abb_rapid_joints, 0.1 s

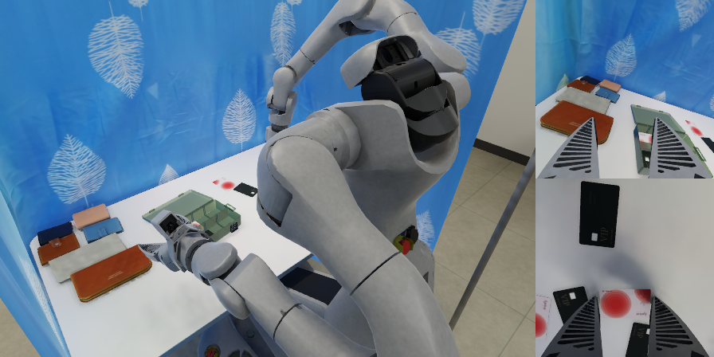R joints 50 -24 -153 -101 -38 33 15, 468 -170 14, 8 4 -100, -47 88 0, 87. L joints 143 2 -23 -162 -41 24 3, 350 298 159, 92 0 -40, 13 -95 29, 94. Camera -309 504 756, 63 -53 -56, -64 -77 0
T_ROB_R: MoveAbsJ [49.7,-24.1,-153.4,-100.8,-37.9,32.7,15.0], vmax, fine, tool0;
T_ROB_R: g_MoveTo 87.2;
T_ROB_L: MoveAbsJ [142.9,2.2,-23.0,-162.3,-40.9,24.4,3.2], vmax, fine, tool0;
T_ROB_L: g_MoveTo 93.7;

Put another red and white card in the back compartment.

T_ROB_R: MoveAbsJ [49.7,-24.4,-153.4,-101.1,-38.0,32.5,15.1], vmax, fine, tool0;
T_ROB_R: g_MoveTo 86.0;
T_ROB_L: g_MoveTo 95.0;
